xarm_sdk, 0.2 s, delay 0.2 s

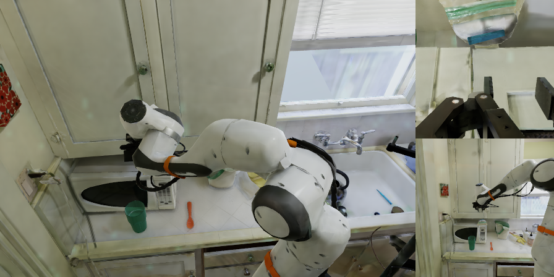R 625 58 450, 54 -30 -79, 53 85 4, 44. Camera -132 365 1077, 62 -49 -61, -62 -78 0
arm.set_servo_cartesian([624.7, 58.2, 449.9, 176.9, 37.9, 146.1])
arm.set_gripper_position(429)

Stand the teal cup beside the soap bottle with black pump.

arm.set_servo_cartesian([615.1, 92.7, 382.5, 174.0, 28.3, 140.7])
arm.set_gripper_position(427)
